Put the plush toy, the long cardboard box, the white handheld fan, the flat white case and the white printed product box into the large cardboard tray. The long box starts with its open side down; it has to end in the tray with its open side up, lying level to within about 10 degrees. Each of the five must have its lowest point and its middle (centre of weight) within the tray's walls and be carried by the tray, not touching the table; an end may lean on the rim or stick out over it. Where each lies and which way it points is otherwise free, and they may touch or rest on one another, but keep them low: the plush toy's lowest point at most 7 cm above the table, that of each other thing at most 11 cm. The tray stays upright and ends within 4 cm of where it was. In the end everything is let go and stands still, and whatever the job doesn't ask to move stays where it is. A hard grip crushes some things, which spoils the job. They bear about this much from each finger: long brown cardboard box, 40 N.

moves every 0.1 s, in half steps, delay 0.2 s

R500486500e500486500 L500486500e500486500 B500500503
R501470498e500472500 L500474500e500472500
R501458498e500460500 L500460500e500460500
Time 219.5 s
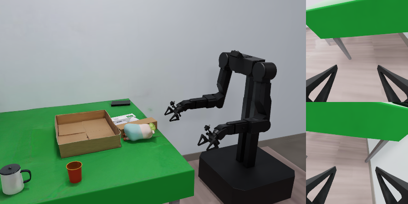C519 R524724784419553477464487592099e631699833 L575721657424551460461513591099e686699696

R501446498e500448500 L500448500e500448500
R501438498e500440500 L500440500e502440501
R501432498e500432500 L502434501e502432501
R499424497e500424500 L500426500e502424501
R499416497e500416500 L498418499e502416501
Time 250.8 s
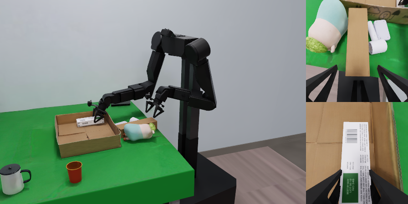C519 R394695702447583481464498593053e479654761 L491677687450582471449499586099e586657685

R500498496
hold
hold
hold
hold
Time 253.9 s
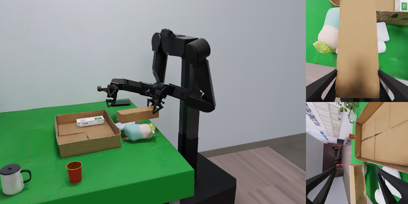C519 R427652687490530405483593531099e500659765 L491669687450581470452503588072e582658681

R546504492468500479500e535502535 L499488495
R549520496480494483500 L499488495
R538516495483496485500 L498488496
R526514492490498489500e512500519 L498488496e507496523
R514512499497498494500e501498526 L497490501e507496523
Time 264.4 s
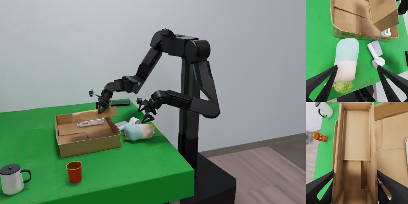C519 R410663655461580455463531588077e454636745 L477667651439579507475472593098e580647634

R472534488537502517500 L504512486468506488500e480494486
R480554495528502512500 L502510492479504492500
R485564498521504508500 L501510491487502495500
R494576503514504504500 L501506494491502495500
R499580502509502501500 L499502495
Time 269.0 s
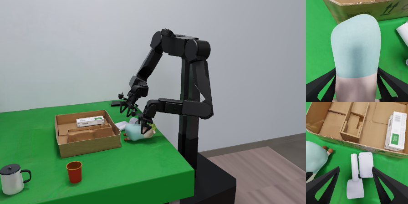C519 R453677688454582466440500580082e461643772 L477686648461592493479499598080e570645629

R562508541501488498500 L494400490492500525505
R540504531501492498500 L501404487492498525500
R518498513e511502516 L503424488494500522500e514482476
R510500511e511502513 L503446490495500516500e509482477
R504502509 L507472488495500504500
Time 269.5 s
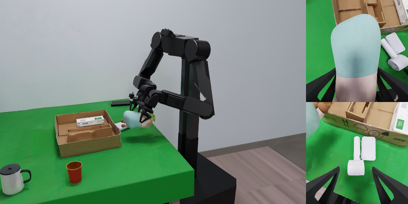C519 R465679696457582462434501575082e466645781 L474666648444582490479498598080e571644628

R498496503 L504484498
R500496504 L500486496
R500496504 L499486495
R500498504 L499486495
R500500504 L499486495
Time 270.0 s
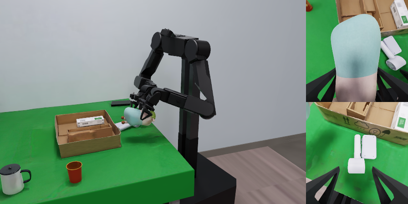C519 R465679696457582462434501575082e467646782 L475665648443582489479499598080e572643626

L501490494
L503494495
L502496497
hold
hold
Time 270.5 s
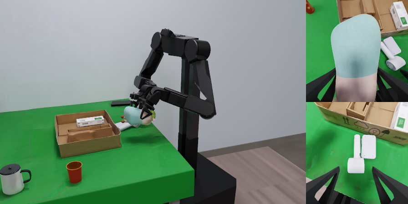C519 R465679697457582462434501575082e467646783 L475663647443581489479499598080e572642625

hold
L490498497
L482498494
L459500487502496497500
L440506483504494493500
L410506480506492494500
L394504479507490492500
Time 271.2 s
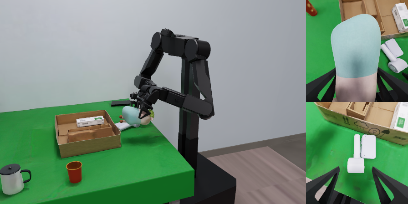C519 R465679697457582462434501575082e467646783 L470662643444582486477501597080e565641624

L383506473506488490500
L383508471506488490500e380476503
L384510472506488490500e384468504
L388510469503490488500
L387512475507490488500
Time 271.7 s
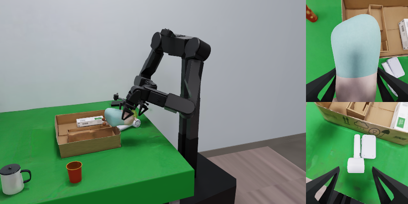C519 R465679697457582462434501575082e467646783 L444660634450585483469501595080e540637624

L385514479507490488500
L398522480507490488500
L412532483507490488500
L440554488507490488500
L457566494506492490500
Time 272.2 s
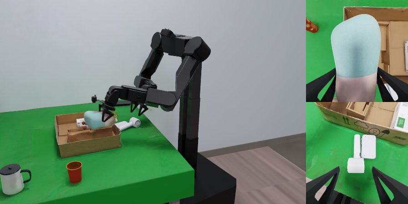C519 R465679697457582462434501575082e467646783 L417661627457588481462501592080e516627627

L481582505507496492500
L496588511507498492500
L503584515506500494500
L504580521508500495500
L504562525508500495500
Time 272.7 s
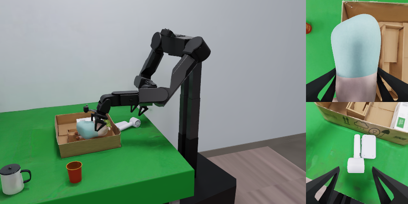C519 R465679697457582462434501575082e467646783 L411675622459589479459503591080e507624632

L505554526508498495500
L503538527506500497500
L503530530508500495500
L502522529506500497500
L502518529505502499500
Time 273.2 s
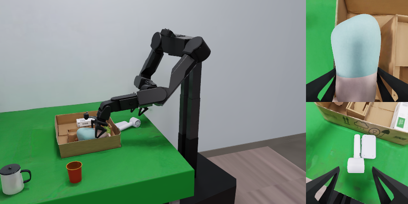C519 R465679697457582462434501575082e467646783 L411683622461590479458503591080e506624634

L500514528507502500500
L500516528505502499500
L502516524505500499500
L502516524505500499500
L500512523
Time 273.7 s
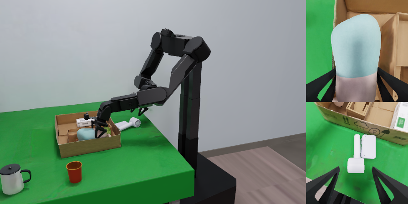C519 R465679697457582462434501575082e467646783 L411683622461590480459502591080e506624635

L501508514
L500502504
hold
hold
hold
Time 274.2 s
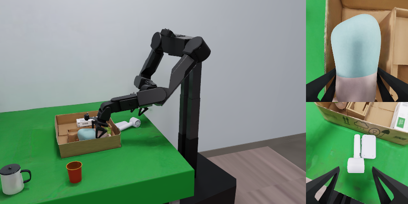C519 R465679697457582462434501575082e467646783 L411685625461590482459501591080e506625636

hold
hold
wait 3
R498510496 L500500500500500500520
R495520492 L500500500500500500520
R492546493503502499500 L503494499501500498513
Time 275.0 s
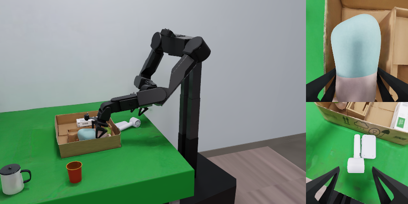C519 R465679696457581461433501575082e468646783 L411685625461590482459501591086e506625636

R488568493 L504490498
R493570496 L505468496
R496562500 L507446492
R496542500 L509418489496502507500
R496528500 L519406476494500506500
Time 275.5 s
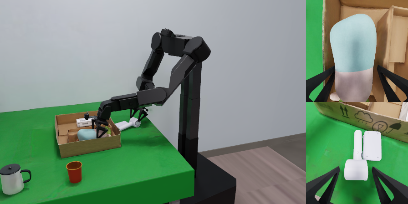C519 R464690695457581461433500574082e471648784 L412682628463591484459499591098e506626636

R498514496502502501495 L538414478490498508500
R498506496502502501495 L555424489489498510500
R501504494501502498491 L588456501490500513500
R501504494500502500491 L608472501488498516500
R501502494500500500491 L625482504489496515500
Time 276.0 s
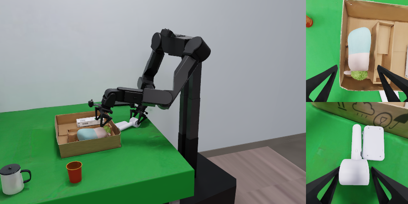C519 R464694696456582462434499575074e473649784 L422663628458589481456498590098e519630629

R500504496501500498491 L625480508488498516500
R499494497500500500491 L621476511489498519500
R498486496500500500491 L625478513490498517500
R498462496497500501491 L615480510490498513500e609508480
R499444495497500501491e488494497 L601478506490498513500e597498481
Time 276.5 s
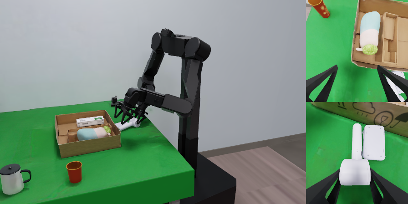C519 R464695696457582464434498575056e473649783 L452662631450582473451498587098e545640626

R501418487492496505495 L569480501489500510500
R492406486490498506495 L550490506495502504500
R492398486489496507495 L523492500
R493400489489496507506 L514490492495500501500
R499424490491496504500 L509494489493500500500
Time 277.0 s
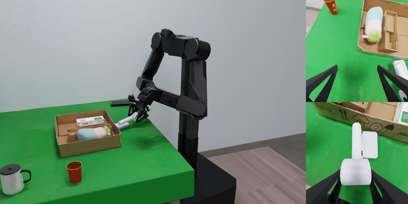C519 R464680696455581464435498576056e470647782 L467660633445578471450497586098e561642625

R498444492492496505500 L508494491
R496468495495498504500 L510496492
R495480497 L510496492
R495486497 L506498494e504488486
R495486497 Le499492490
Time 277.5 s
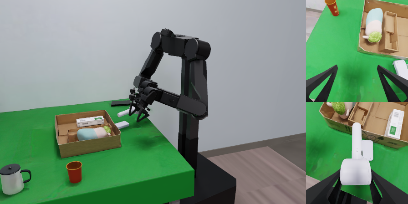C519 R465671695454580461435499576056e466646780 L468660632445577469449499586098e562642624

R495486497 L499496497
R495486497 L498494499
R497488498 L499494497
R498494499 L498496499
L499496497
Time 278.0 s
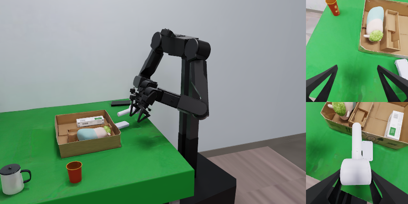C519 R465670695454579460434500576056e466645780 L468660632445577468450500586098e562641623

hold
hold
hold
hold
hold
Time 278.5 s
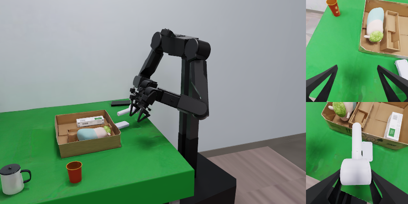C519 R464670695453579460434500575056e465645780 L468660632445577468450500586098e562641623

R490498497
R480498495
R452496488500506500500
R430496485502512501500
R395494473501516503500
R382498468503518499500
R369496467502520501500
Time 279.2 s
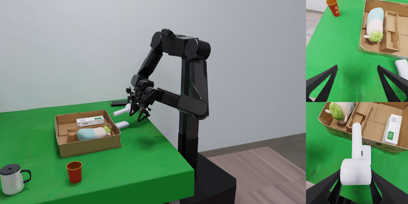C519 R454669692454580461436501577056e460642778 L468660632445577468450500586098e562641623

R370496461502520501500
R369498467502522501500
R370500465501520498500
R369500470504520498500
R369500470504520498500
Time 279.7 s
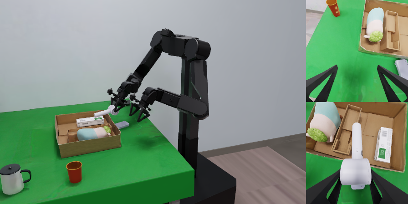C519 R424668683450581468447500585056e451636769 L468660632445577468450500586098e562641623

R370500468502522497500e482480436
R372502469502522497500e484478428
R383514473503520495500
R391520480504520493500
R414538489503518495500
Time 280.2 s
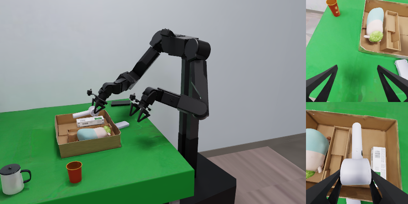C519 R395667674447581476457499590056e446630756 L468660632445577468450500586098e562641623

R438556491503514495500
R472582500505508491500
R487592506505508491500
R497586510502506492500
R504582509501504494500
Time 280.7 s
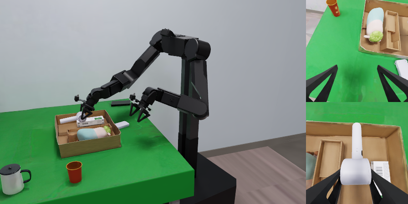C519 R380678670445581480464498593056e444625744 L468660632445577468450500586098e562641623

R507564509501504494500
R513554505502504492500
R511538504501504494500
R511526502500502496500
R507516500
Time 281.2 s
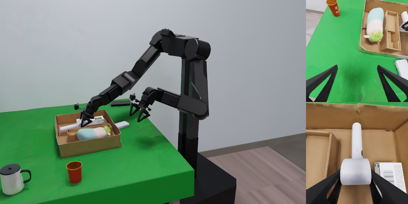C519 R380690671446582482465498594056e446626739 L468660632445577468450500586098e562641623

R510514499
R510512499
R510512499
R511512497
R510510499
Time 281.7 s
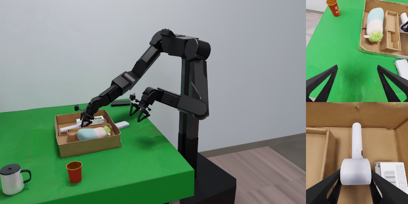C519 R380691671446582481465498594056e447626739 L468660632445577468450500586098e562641623

R507508500
R503504502
hold
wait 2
R500500500501502498520
R500500500501500498520
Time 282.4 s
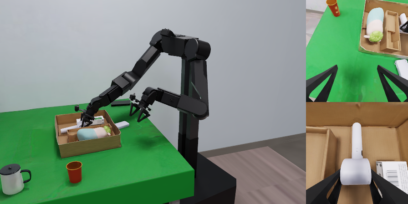C519 R380691671446582481465499594056e447626738 L468660632445577468450500586098e562641623

R502502501500500500513
R500502504
R498498503
R496498502
hold
R499494502
R501492505
R501468505
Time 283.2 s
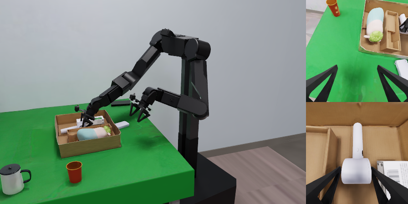C519 R381691671447583481465499594075e447626739 L468660632445577468450500586098e562641623

R502450508
R507430509
R517418503500494504500
R542426504497490505514
R562442509497486505514
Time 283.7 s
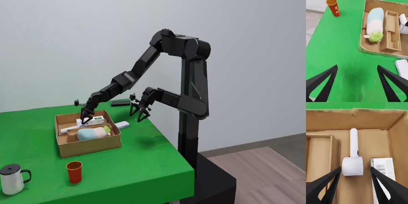C519 R382679674449584483468499595075e446628746 L468660632445577468450500586098e562641623

R595478521498482503508
R612496531500482504500
R625504532499480502500
R626502530499478502500
R622498530498478503500e548540565
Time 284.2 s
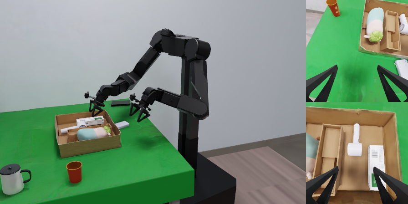C519 R402673681449583478459499591088e450634761 L468660632445577468450500586098e562641623

R622500532497480501500e551540563
R624520533495482497500
R607524535496482502500
R592542529500484500500
R579552523500484500500
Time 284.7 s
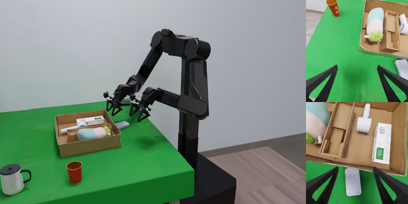C519 R429676689452582469447500584088e460642775 L468660632445577468450500586098e562641623

R553544517502490501500
R537534517503494499500
R519514504
R511508504
R510506503
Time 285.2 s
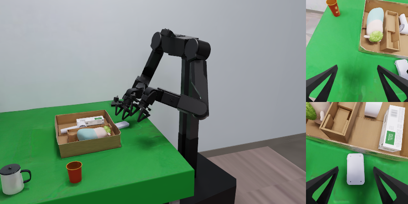C519 R439684693453582466441500581088e467646782 L468660632445577468450500586098e562641623

R510506503
R510506503
R510506503
R507504504
R503502502
hold
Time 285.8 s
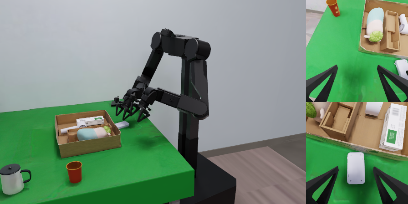C519 R440685693454582466441500581088e468646782 L468660632445577468450500586098e562641623

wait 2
R498508496501498498500
R497518494
R491538495504498498500
R489558496506498494500
R489558498505502496500
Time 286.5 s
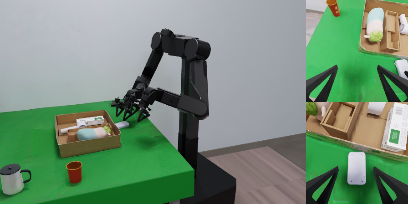C519 R440688692455582465438500578088e468646782 L468660632445577468450500586098e562641623

R491550499
R497536501
R496524502
R494510499501504498495
R495504497499504497495
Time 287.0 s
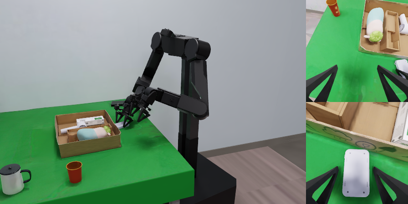C519 R440698692457584466437499578088e469647781 L468660632445577468450500586098e562641623

R495500497499502497491
R495500497499502497491
R492500498500504500491
R491498499500504500491
R495498497500502500491
